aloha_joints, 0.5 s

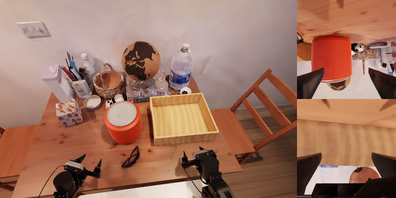R joints 8 12 7 -25 4 -3, 217 -273 80, 87 9 -49, -13 99 -5, 87. L joints -7 11 9 -22 13 7, 216 240 113, 87 -30 -39, 34 94 4, 87. Camera -61 -31 870, 64 -4 -77, -9 -100 -2
[-0.123, 0.186, 0.165, -0.379, 0.232, 0.116, 1.00, 0.143, 0.205, 0.121, -0.428, 0.071, -0.047, 1.00]

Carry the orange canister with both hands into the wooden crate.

[0.075, 0.753, 0.135, 0.303, 0.551, 0.175, 0.12, 0.131, 0.577, 0.180, 0.046, -0.110, -0.108, 0.12]
